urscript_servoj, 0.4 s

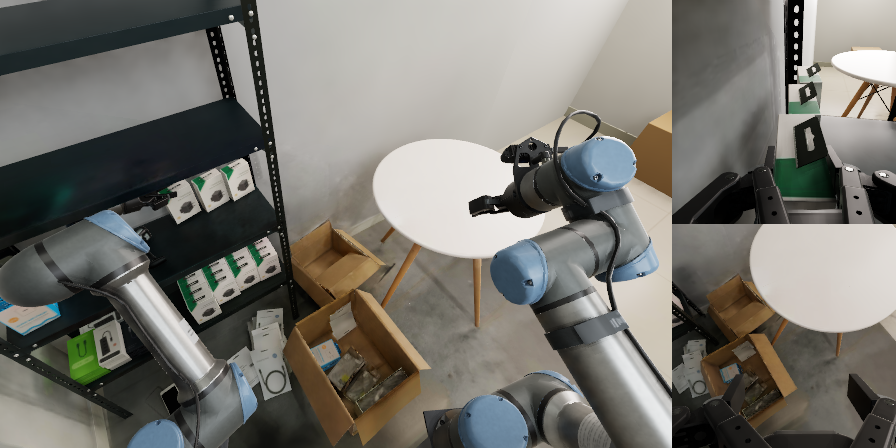R joints -73 -53 -111 -76 81 15, 376 -397 1207, 52 -1 -86, -2 -100 0, 88. L joints -49 -138 -77 -52 18 86, 815 523 922, 63 -71 -31, -75 -66 -1, 43. Camera -114 -15 1759, 66 -4 -75, -7 -100 -1
servoj([-1.2725, -0.9294, -1.9433, -1.3187, 1.4095, 0.2662]) # right
rq_move(0) # right
servoj([-0.8621, -2.4086, -1.3372, -0.9082, 0.3202, 1.5057]) # left
rq_move(130) # left

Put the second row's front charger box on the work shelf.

servoj([-0.8663, -2.4284, -1.3187, -0.8849, 0.3162, 1.4784]) # left
rq_move(248) # left
